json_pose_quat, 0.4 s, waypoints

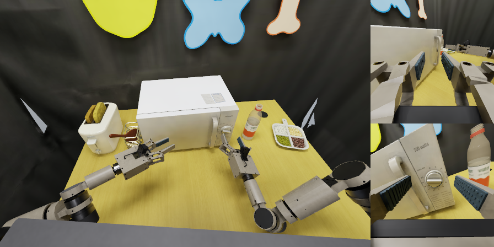R 524 -154 152, 99 17 0, 16 -91 -38, 75. L 436 98 200, 64 -76 -11, -77 -64 0, 31. Base. Head 3 45. Camera 75 7 673, 70 5 -71, 6 -100 -2
{"right": {"position": [0.524, -0.154, 0.152], "rotation": [0.195, -0.702, 0.075, -0.681], "gripper": 0.075}, "left": {"position": [0.436, 0.098, 0.200], "rotation": [0.282, 0.675, -0.315, 0.604], "gripper": 0.031}, "base": [0.000, 0.000, 0.000], "head": [0.055, 0.781]}

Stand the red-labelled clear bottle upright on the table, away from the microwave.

{"right": {"position": [0.521, -0.154, 0.154], "rotation": [0.195, -0.702, 0.074, -0.681]}, "left": {"rotation": [0.282, 0.675, -0.315, 0.605], "gripper": 0.032}, "head": [0.053, 0.779]}
